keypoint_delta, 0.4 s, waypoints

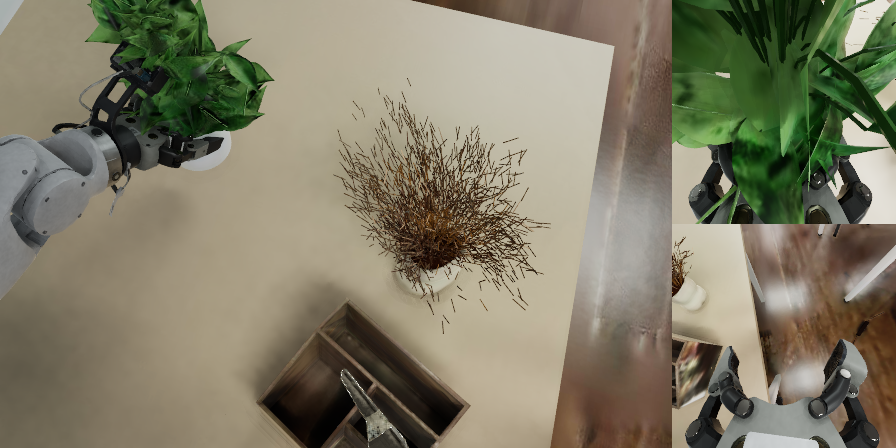R 336 712 31, 38 58 72, 87 3 -48, 121. L -202 763 536, 53 50 69, 80 0 -60, 101. Camera 905, 0 90 44, 100 0 0

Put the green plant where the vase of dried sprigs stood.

L436503492467501525531502475
